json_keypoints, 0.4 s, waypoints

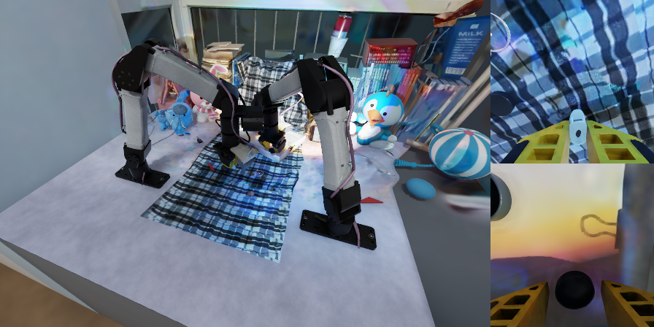R 302 -77 18, 18 -9 -98, -37 -93 2, 43. L 109 25 57, 0 0 -100, -91 42 0, 12. Camera -417 -215 532, 73 26 -63, 33 -94 -1
{"right": {"points": [281.2, -66.2, 135.6, 313.8, -47.8, 17.3, 290.6, -106.3, 18.6]}, "left": {"points": [108.8, 24.2, 177.5, 94.3, 31.5, 57.5, 123.6, 17.8, 57.4]}}

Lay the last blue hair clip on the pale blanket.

{"right": {"points": [274.1, -60.0, 176.3, 307.1, -41.0, 58.2, 283.8, -99.7, 59.1]}, "left": {"points": [127.7, 122.9, 210.9, 117.6, 122.8, 90.9, 137.5, 124.3, 90.9]}}
